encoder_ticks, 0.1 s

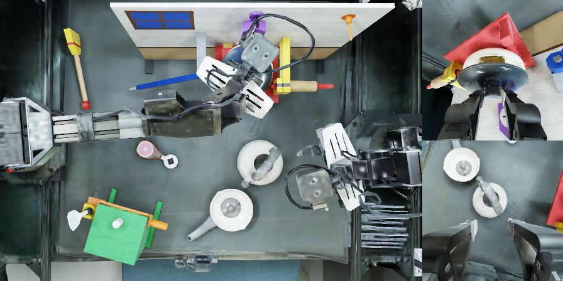R joints 6 -34 34 1 66 -13, -34 -208 239, -5 39 -92, 94 32 9, 40. L joints 6 27 -23 33 63 -59, 160 -87 219, 53 -36 -77, 57 82 1, 26. Camera 1 2 868, 2 -2 -100, 1 -100 2
2114,1657,2440,2056,2800,1900,40,2121,2350,1782,2423,2764,1382,26

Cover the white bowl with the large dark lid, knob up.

2114,1657,2440,2056,2800,1900,41,2132,2359,1773,2419,2751,1393,0
